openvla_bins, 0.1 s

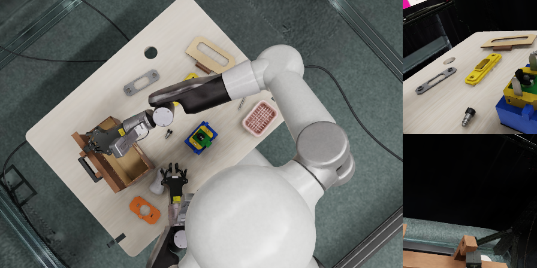R -334 42 1153, -90 41 16, -44 -83 -35, 0. L -96 114 1361, -9 -91 41, 95 4 31, 14. Camera 1421, 0 -6 -100

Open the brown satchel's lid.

124 132 126 128 128 128 0 128 128 128 128 128 128 50
